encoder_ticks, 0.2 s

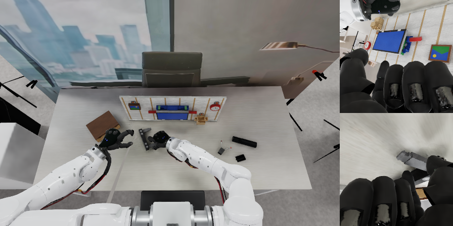R joints -57 -72 15 -68 -43 -2 -5, 424 112 23, -25 60 -76, -93 -38 1, 30, tips -21 -128 193, -10 -164 193, -19 -118 105, -9 -115 98, 5 -116 88. L joints -90 -9 133 -123 6 -12 38, 368 194 280, 2 -86 -51, 99 -6 14, 28, tips -20 138 200, -14 167 193, -13 122 113, 1 121 103, 13 122 91. Camera 22 -5 1233, 45 1 -89, -2 -100 -2
1396,1226,2220,1269,1563,2022,1996,30,-21,-128,193,-10,-164,193,-19,-118,105,-9,-115,98,5,-116,88,1025,1944,3565,653,2120,1914,2478,28,-20,138,200,-14,167,193,-13,122,113,1,121,103,13,122,91

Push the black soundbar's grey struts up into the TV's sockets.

1393,1217,2218,1289,1560,2017,1984,32,-21,-128,193,-10,-164,193,-19,-118,105,-9,-115,98,5,-116,88,1025,1944,3565,653,2120,1914,2478,30,-19,138,199,-14,167,193,-13,122,113,1,121,103,13,122,90
